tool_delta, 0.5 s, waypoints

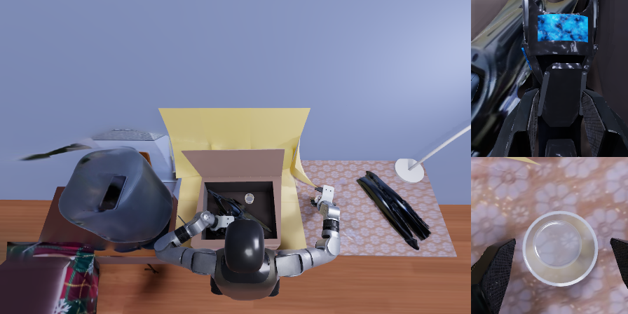R 381 1192 387, 14 86 50, 96 0 -27, 74. L -41 1159 247, 65 75 -11, -10 -5 -99, 32. Camera 1219, -2 88 47, 100 2 0

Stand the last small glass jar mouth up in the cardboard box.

R498498502500500499494 L494501505499495502493
